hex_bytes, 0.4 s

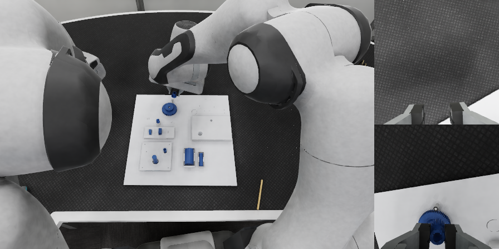R -45 729 581, -17 98 -10, 97 15 -20, 14. L -326 637 471, 0 100 0, 47 0 89, 24. Camera 809, 0 86 51, 100 0 0

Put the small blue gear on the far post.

80F81D886800800800FFF800800800800800800B1D
